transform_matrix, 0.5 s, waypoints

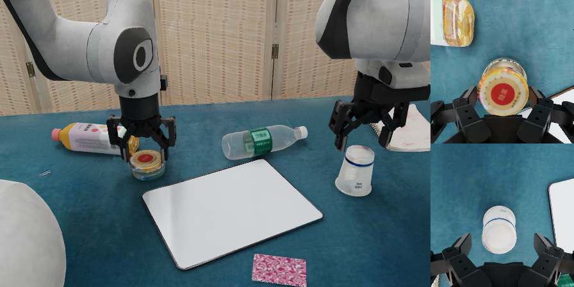R 475 -297 106, 1 2 -100, -12 99 1, 85. L 564 133 47, -1 0 -100, -14 -99 0, 70. Camera -158 51 522, 85 -8 -53, -9 -100 0
right matrix: -0.993 -0.120 0.008 0.475 -0.120 0.993 0.016 -0.297 -0.009 0.015 -1.000 0.106; gripper: 0.085
left matrix: 0.989 -0.144 -0.012 0.564 -0.144 -0.990 0.001 0.133 -0.012 0.001 -1.000 0.047; gripper: 0.070

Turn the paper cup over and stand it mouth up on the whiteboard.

right matrix: -0.993 -0.118 0.000 0.481 -0.118 0.993 -0.002 -0.301 0.000 -0.002 -1.000 0.094
left matrix: 0.990 -0.140 -0.001 0.573 -0.140 -0.990 -0.002 0.130 -0.001 0.002 -1.000 0.023; gripper: 0.030
